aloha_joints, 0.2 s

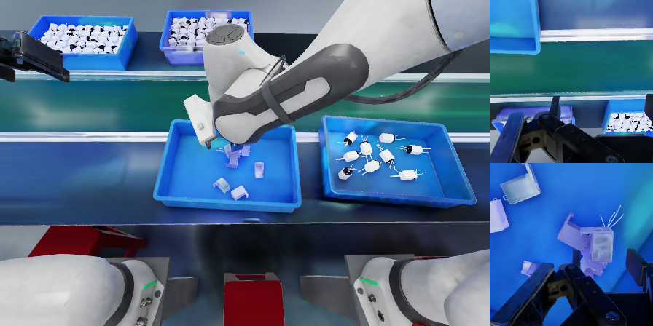R joints 20 23 26 -120 -17 140 124, 402 79 90, 1 1 -100, 92 40 1, 52. L joints 5 -62 6 -160 2 125 8, 344 399 387, 44 2 -90, -1 100 2, 88. Camera 35 52 655, 46 -2 -89, -1 -100 2
[0.090, -1.081, 0.098, -2.796, 0.042, 2.181, 0.135, 1.00, 0.350, 0.405, 0.458, -2.102, -0.295, 2.451, 2.165, 0.59]

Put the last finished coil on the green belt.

[0.090, -1.081, 0.098, -2.796, 0.042, 2.181, 0.135, 1.00, 0.362, 0.456, 0.442, -2.069, -0.313, 2.454, 2.175, 0.59]
